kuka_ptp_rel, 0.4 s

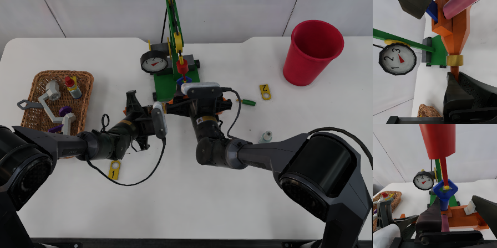R joints 49 113 -53 52 -49 -21, 411 -37 185, 93 19 -32, 14 -98 -16, 73. L joints -33 113 -43 -20 -27 77, 389 89 100, 72 -30 -63, -68 -16 -71, 16. Camera -8 -24 853, 43 1 -90, -1 -100 -2

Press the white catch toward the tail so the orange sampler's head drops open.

R: PTP_REL {A1 -0.04, A2 -0.13, A3 -0.02, A4 0.07, A5 0.11, A6 -0.14}
R: GRIP(71.4)
L: PTP_REL {A1 0.00, A2 0.03, A3 0.06, A4 0.05, A5 -0.18, A6 0.00}
L: GRIP(0.0)
